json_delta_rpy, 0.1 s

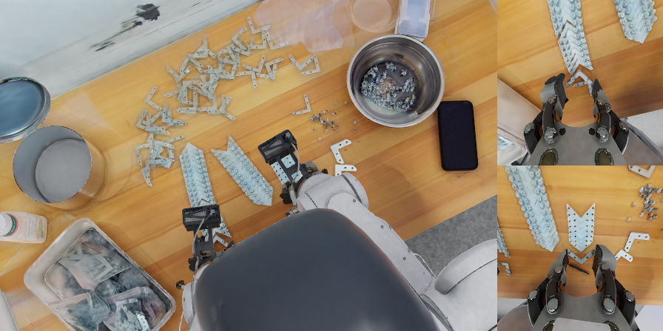R 282 -152 41, 34 2 -94, 8 -100 1, 46. L 232 53 39, 36 -12 -92, -31 -95 0, 47. Camera 172 14 1285, 14 -7 -99, -44 -90 0

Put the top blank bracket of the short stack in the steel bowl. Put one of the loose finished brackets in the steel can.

{"right": {"grip": 0.29}, "left": {"grip": 0.30}}
